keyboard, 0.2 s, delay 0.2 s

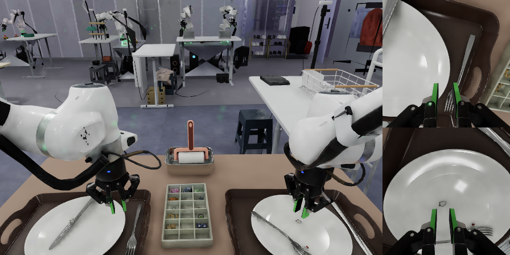R 306 517 521, 0 100 0, 50 0 -87, 24. L -205 488 512, 1 100 2, 96 -2 27, 26. Camera 572, 0 44 90, 100 1 0

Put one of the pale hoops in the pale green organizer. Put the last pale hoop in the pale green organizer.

L> a42 f4 w2 i1 q5 x1
